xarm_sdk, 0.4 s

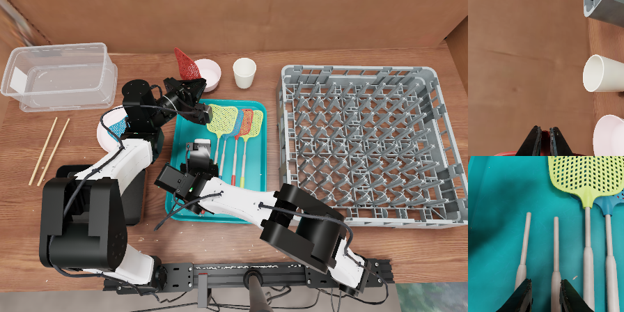R 322 127 53, 72 -2 -70, -4 -100 -2, 17. L 479 112 217, 70 -69 -16, -26 -3 -97, 8. Camera 70 35 793, 33 0 -94, -2 -100 -1
right.set_servo_cartesian([321.7, 127.3, 53.1, -178.2, -45.7, -3.8])
right.set_gripper_position(157)
left.set_servo_cartesian([479.4, 112.5, 217.3, -99.7, -11.7, -132.6])
left.set_gripper_position(76)

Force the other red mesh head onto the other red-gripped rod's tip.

right.set_servo_cartesian([319.5, 125.3, 41.8, -181.9, -47.1, -1.8])
right.set_gripper_position(163)
left.set_servo_cartesian([479.3, 112.4, 217.2, -99.7, -11.8, -132.7])
left.set_gripper_position(0)
